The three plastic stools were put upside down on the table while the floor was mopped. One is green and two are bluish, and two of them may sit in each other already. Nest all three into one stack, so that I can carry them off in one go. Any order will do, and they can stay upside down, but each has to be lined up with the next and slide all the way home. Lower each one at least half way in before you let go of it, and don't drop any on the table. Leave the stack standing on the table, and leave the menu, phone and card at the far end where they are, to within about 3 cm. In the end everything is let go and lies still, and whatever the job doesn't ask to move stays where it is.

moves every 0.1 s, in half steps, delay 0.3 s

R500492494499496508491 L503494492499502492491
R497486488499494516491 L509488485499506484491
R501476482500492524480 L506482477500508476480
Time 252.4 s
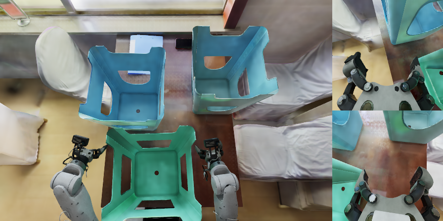C572 R554761287486560579599503515121e568753164 L409752290520558579597501476121e424748173

R498474474498490530484 L508478471500510470485e456490475
R504470476499490532477 L505480467498508468477e443486466
R502470476499490532484 L505484465496510470484
R504472476499492532477 L507484467498510468476
R502474474499490532484 L506482469498508468484e455482467
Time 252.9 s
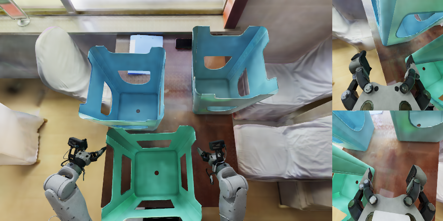C572 R552756283467556576594524523096e568752163 L413747285538551577593480468097e420747171

R502474474499490532477e529492488 L508482469498510468477e447478458
R502474476499490532484e539490485 L511486467496512470484
R504478474496490528477 L512486469496510468477
R504478474496490528484 L508482469498510468484e465478467
R500474476498488530478e531490486 L510482469498510468478e457472461
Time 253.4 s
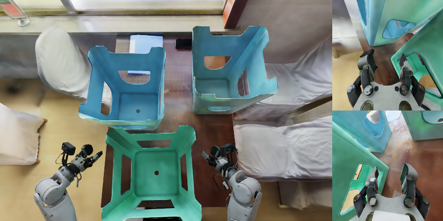C572 R550747276443541571579552533061e570752161 L416741277559537571579453459061e409744163

R500474476497488532485e539486483 L513488467496512470485
R500480474496488530480 L517486467498512468480
R496478474496490530487 L518482469498510468487e478480470
R492476475497490532485e523488480 L520482468498510468485e471474466
R488474475497488532491e530486478 L523488466496512470491
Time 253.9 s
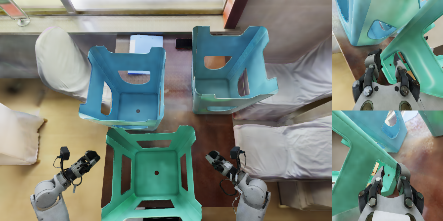C572 R549739269426523563556573539028e577750158 L420735269575518564556432453028e403740157

R484480473496486530492 L526486468496512468492
R480476473499488532500 L528482470497512466500e490486481
R476474474499488532500e507492481 L530482470497512466500e486482477
R474476474496488530500e514490479 L530488470496512470500
R483492483495492516500 L521494480497508482500
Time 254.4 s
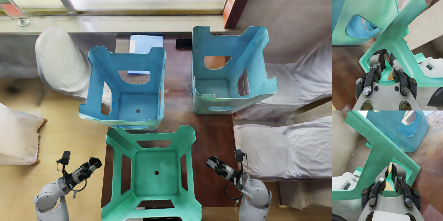C572 R546731263416500554527586543006e580748155 L425728261583494556529419449007e401737152

R487492487497494514496 L517494485499506486496
R485486487499494518500 L519490484499506482500e485486487
R483488487499494516500e511492487 L521492484499506482500e481482485
R487490489499496514500e519490486 L519498484497506488500
R491498491498496506500 L511498489497504492500
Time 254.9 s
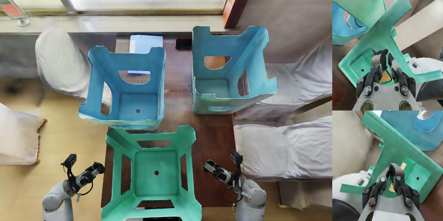C572 R541726258414482547505590543000e580747152 L430724256583476550507415448000e400735148

R491498493498496506500 L509496491499504492500
R491494493499496508500 L511496491499504492500e490490497
R491494491499496510500 L511496491499504490500e488490495
R491494491499498510500e509494491 L511498489497504490500
R492496495499498508500e515492493 L509498491498504494500
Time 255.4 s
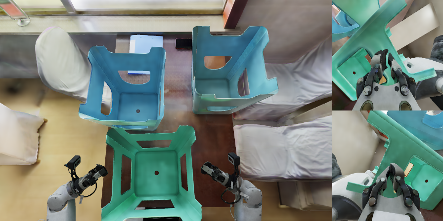C572 R539723255414474544494590542000e582746150 L433722253583469547497414448000e398733146

R494500496 L506500496
L504502498
hold
hold
hold
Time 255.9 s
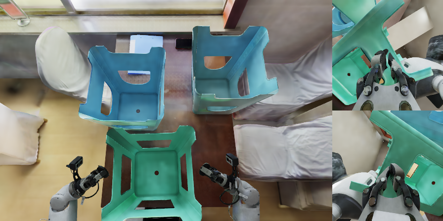C572 R537722254415469543488590541000e582745149 L435721252582465545491414449000e397732146

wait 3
R488500501 L510500501
R472502502 L524502504
R462500501 L535500505
R460498501 L534498503502498498500
R468496500 L526496502
R476496500 L518498503
R484498499 L512498503
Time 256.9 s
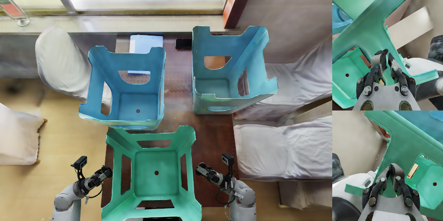C572 R532723255415469543488590541000e581746149 L440722252582465545491414450000e398733145

R488498499 L510496501
R496494500 L512492501
R498490500 L518488503500502502500
R506478498 L532476500
R511466493 L544466499504506502500
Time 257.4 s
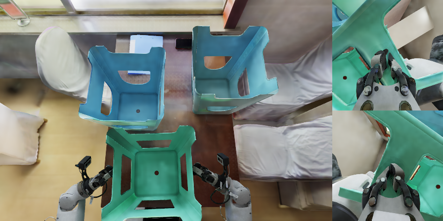C572 R527722255415469543488590541000e579747149 L444722253581464546491414450000e401734145

R523450492 L560452495504512504500
R533442491502498498500 L568444497504514504500
R545430488 L580428496506516506500
R555420488504498498500 L590418497505520508500
R557416489506500498500 L594410495507520508500
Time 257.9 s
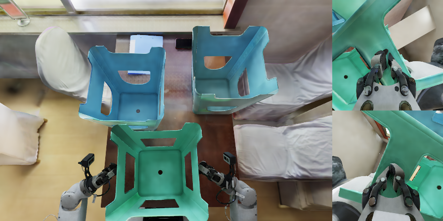C572 R534715256417469546488591540000e582746150 L451715255583467545492413451000e400735147

R555416488506498498500 L592410495508520505500e498518572
R555414488504496496500 L590410493508520505500e502518582
R555414490504496496500 L588406493508518505500
R554414494504498496500e539486541 L586404493508516503500
R554412498504498496500 L584406493506516504500
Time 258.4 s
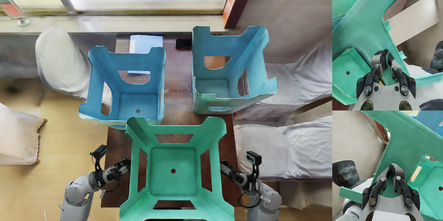C572 R553696256418468548488591541000e591743153 L469697258589471535491413452000e398737161

R548408500506498496500 L578406500506514502500
R544408505504500496500 L573402506506514500500
R537408511504502496500 L564402517504510498500
R531408516504502496500 L558402526504506498500
R524406520504502496500 L552402530500502494500
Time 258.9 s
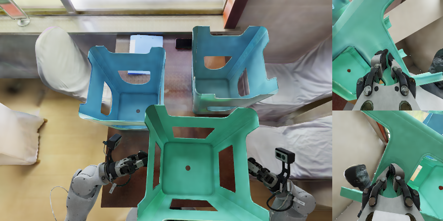C572 R570674258419468550490591541000e602737163 L487675262593474527489413452000e400738186

R518404523 L547402534497500492500e562470597
R508404525502500496500 L541400535497498492500e563464589
R502406528502502494500e540436555 L535396535497496490500
R494404529e536428551 L529394532497492490500
R488398529502498496500 L524396530495490492500
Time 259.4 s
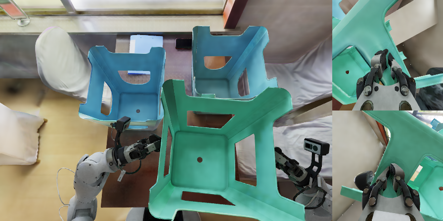C572 R581651265422467554491590542000e614725175 L498652274591471530487412455000e411731212

R478398530 L516394527497490492500
R470402530502498494500 L510394525497490492500
R460412531502496494500 L496396522499490492500
R467446515502496494500 L504434500
R465440517502496496500 L498436502502498496500
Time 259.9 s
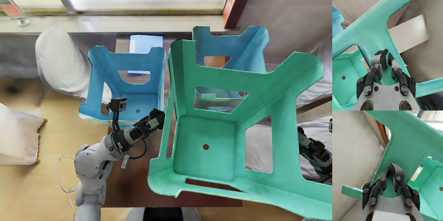C572 R583626276424467556492590542000e623705187 L499627289582467546486410459000e422718229

R449426536502494498500 L481432520500492496500
R425414544506488500500 L462414525504488494500
R419432538506488502500 L460438523502490494500
R418454532504490502500 L463458519502492496500
R420470534502490500500 L469470516502494498500
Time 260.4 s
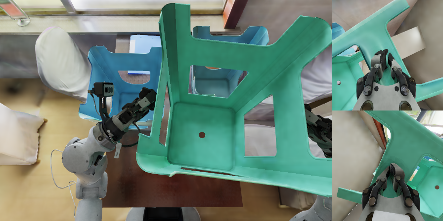C572 R577610287424470558495591541000e622691200 L492609297575464556486410459000e426707237

R417482537502490500500 L467476515502494498500
R415488537500492500500 L465480515502494498500e470482500
R410492535500492500500 L465484517502496498500e468484499
R435496515502492498500 L492490503
R433496513502494498500 L494496504502502500500
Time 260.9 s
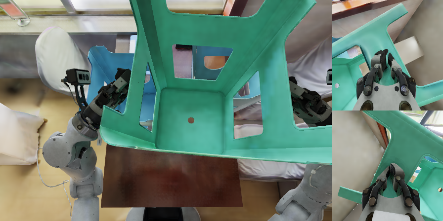C572 R564601299424467556492590542000e613686217 L478601307565461565487410459000e423700239

R420496524502496500500 L481492512502500500500
R404502532500494500500e447502546 L465492519502498500500
R427504514500492498500e462502533 L490492503
R427500510500492500500 L492494503502502500500
R419500520502496500500 L483496511502502500500
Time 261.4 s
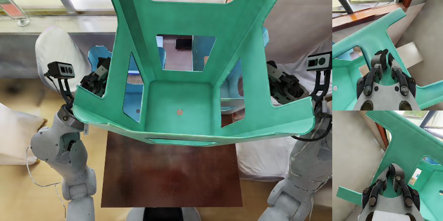C572 R553599309427466559492590542000e606684225 L466601314559460570488410459000e417698238

R402502526502494500500 L468494521502498498500e476488496
R423504510500492498500 L492492505
R425502510500494500500 L496494506502502502500
R417498519502498502500 L489498517502504502500
R396504524502496500500 L472500526502500500500
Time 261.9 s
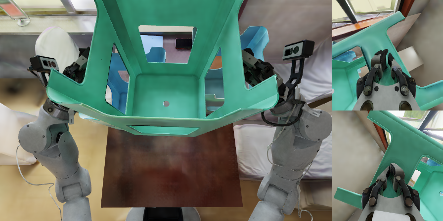C572 R542600318429465561491590541000e597684231 L454600321553459574488410458000e412697237

R418504506502494498500 L497496508
R418502502502494498500 L498494506502504500500
R409502511502496500500 L487496513504504500500
R391508519500496498500 L470498522502502500500
R414506503500492498500e449500520 L495494508
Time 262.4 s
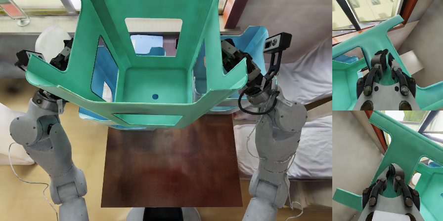C572 R532600326433463564490590542000e590684236 L443602328548459577489410458000e409695236

R416504499502492498500e449504518 L496494506504504500500
R406506507502496500500 L487500515504504500500
R391512517500496500500 L472504526502502500500
R414510501500492498500 L495494508
R415510497502494498500 L499496508502504500500
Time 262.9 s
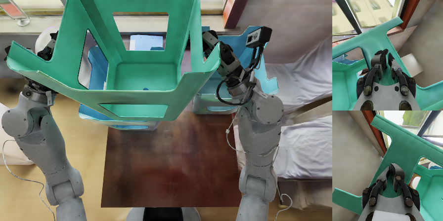C572 R522602334438462568491590542000e580683240 L432603335544458579489410458000e407693236

R414508501504496500500 L495500512504506500500
R404514501502494500500 L487504517502504500500
R414510499500494498500 L497500510e511490507
R429504488502492498500 L514494503504506502500e513494507
R435500485504492498500 L520490500504506500500
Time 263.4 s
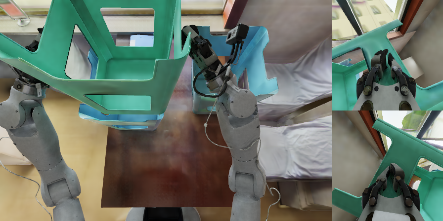C572 R511605341442461572491590542000e571683242 L420607342539458582488410459000e405690235

R437500485504492498500 L522492500504506502500
R435502485502492498500 L522496500504506502500
R438500483502492498500 L524494498502508504500
R440500481504492498500 L526494498502508504500
R440498481504492496500 L528492498504508504500
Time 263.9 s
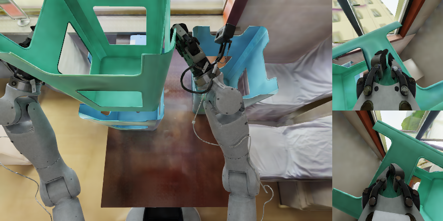C572 R505607345444461573491591541000e566682243 L414608346536457583488410458000e405689236

R440500483502492496500 L530494498504508504500
R442500480502492498500 L530492498502506504500
R446496476504490498500 L534490493504508504500
R448496476504490496500 L538488493504508504500
R450496476504490496500 L540490493502508504500
